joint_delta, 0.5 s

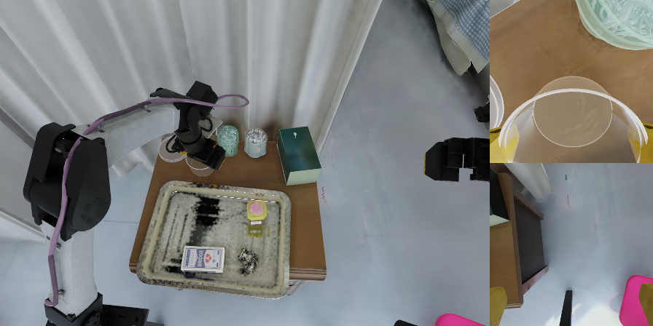R joints -13 78 97 -83 -6 -11, 278 -360 297, 45 0 -89, -2 -100 -1, 94. L joints -22 123 97 -54 0 0, 419 144 52, 16 -6 -98, -38 -93 0, 78. Camera 5 -13 697, 53 5 -85, 9 -100 0

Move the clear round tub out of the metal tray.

L501511492514503501497
